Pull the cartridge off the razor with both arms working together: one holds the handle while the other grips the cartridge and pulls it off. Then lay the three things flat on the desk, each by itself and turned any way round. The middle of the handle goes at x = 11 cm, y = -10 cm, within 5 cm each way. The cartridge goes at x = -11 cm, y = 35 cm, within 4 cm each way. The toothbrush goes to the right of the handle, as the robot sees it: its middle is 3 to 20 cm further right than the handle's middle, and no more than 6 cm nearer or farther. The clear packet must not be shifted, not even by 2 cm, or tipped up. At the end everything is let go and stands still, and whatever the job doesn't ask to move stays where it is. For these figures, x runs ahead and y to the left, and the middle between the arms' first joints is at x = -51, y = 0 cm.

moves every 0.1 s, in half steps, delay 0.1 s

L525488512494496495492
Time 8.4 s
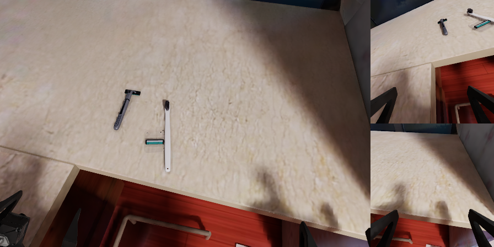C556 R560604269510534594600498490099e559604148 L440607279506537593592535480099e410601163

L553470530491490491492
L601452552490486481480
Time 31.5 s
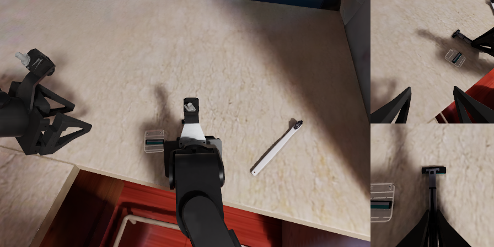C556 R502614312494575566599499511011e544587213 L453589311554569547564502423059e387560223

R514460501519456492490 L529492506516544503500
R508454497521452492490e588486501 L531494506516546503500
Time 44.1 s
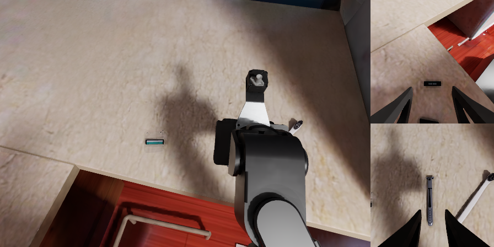C556 R525595308505576565600500492033e557585212 L409597266551574543565499424055e354539178

hold
hold
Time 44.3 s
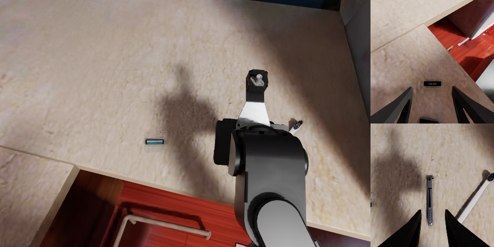C556 R525595308505576565600500492033e557585212 L409597266551574543565499424055e354539178

hold
hold
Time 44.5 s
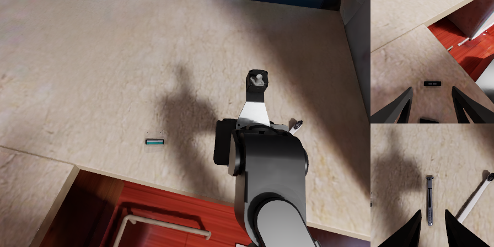C556 R525595308505576565600500492033e557585212 L409597266551574543565499424055e354539178

hold
hold
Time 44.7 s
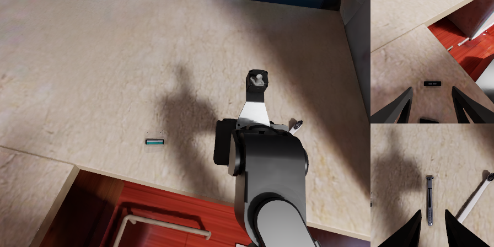C556 R525595308505576565600500492033e557585212 L409597266551574543565499424055e354539178

done
